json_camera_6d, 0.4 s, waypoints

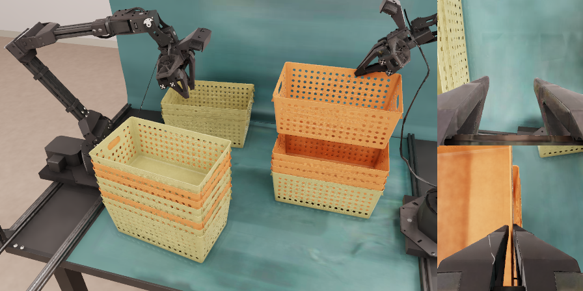R 344 -183 986, -73 41 54, 31 -51 80, 2. L -78 -149 1070, 39 73 57, -27 68 -68, 36. Camera 807, -4 -80 -60
{"right": {"position": [0.344, -0.183, 0.986], "rotation": [-0.604, -0.759, -0.245, 0.311, -0.507, 0.804], "gripper": 0.002}, "left": {"position": [-0.078, -0.149, 1.070], "rotation": [0.880, -0.114, -0.461, -0.271, 0.678, -0.684], "gripper": 0.036}}

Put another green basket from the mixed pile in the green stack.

{"right": {"position": [0.352, -0.151, 1.011], "rotation": [-0.591, -0.780, -0.203, 0.321, -0.459, 0.828], "gripper": 0.000}, "left": {"position": [-0.091, -0.131, 1.010], "rotation": [0.873, -0.067, -0.484, -0.322, 0.666, -0.673], "gripper": 0.036}}
